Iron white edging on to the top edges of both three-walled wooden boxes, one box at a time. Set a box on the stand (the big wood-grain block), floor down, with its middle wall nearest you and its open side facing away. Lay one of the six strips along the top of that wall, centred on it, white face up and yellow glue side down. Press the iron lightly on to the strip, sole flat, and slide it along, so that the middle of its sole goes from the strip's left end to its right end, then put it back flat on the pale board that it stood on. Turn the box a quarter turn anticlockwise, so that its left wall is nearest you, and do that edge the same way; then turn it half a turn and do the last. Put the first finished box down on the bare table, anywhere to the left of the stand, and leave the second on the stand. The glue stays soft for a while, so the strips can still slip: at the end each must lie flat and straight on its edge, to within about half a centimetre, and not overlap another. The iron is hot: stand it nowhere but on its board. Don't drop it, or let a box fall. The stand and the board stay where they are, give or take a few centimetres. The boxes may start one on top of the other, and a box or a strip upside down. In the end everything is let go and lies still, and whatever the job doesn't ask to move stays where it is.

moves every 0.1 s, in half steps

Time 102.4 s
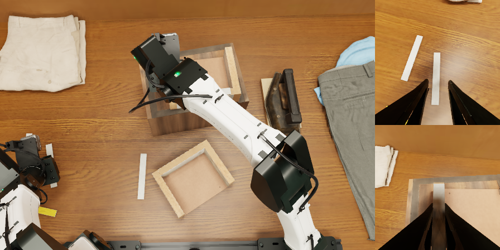C570 R488681356493578562599500511018 L401715302486584553596499527038

R520516497502506491490
R517516495502506491490
R519516495502506491490
R520516497502506491490
R520516497500506492490
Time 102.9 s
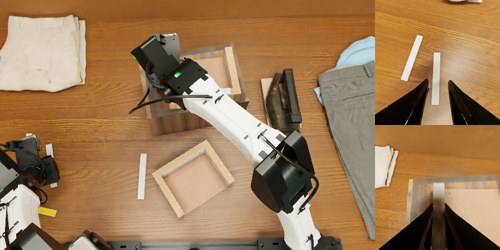C570 R488681356493578562599500511018 L401715302486584553596499527038

R519516495500506492490
R517516495500506492490
R512510497500506492533
R506504498500506492533
R505502503502506491523
R501490510505506496500
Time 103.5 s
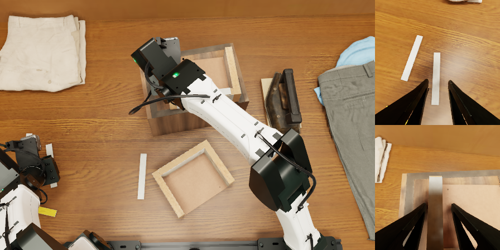C570 R489685354497581559599496511049 L401715302486584553596499527038

R493430512514504504500
R487376514519504509500
R494338493522500512500
R503328468520496513500
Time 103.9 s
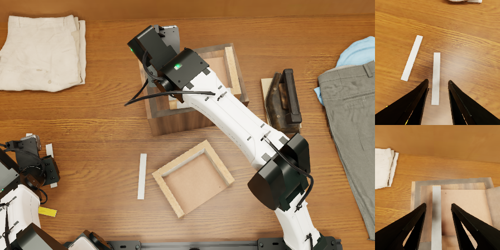C570 R489673354495580560599498511049 L401715302486584553596499527038

R518384453509472502500
R525410458504450499500
R530430460498430494500
R530444467495420491500
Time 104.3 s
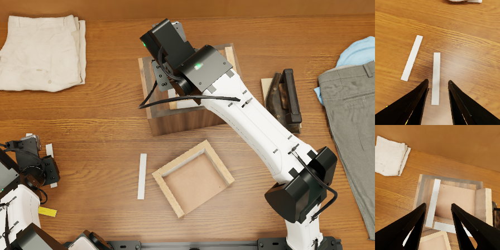C570 R493662347483581556594497533049 L401715302486584553596499527038

R525434472502414493500
R516414468508408498500
R516438462507404502506
R518462460505404505506
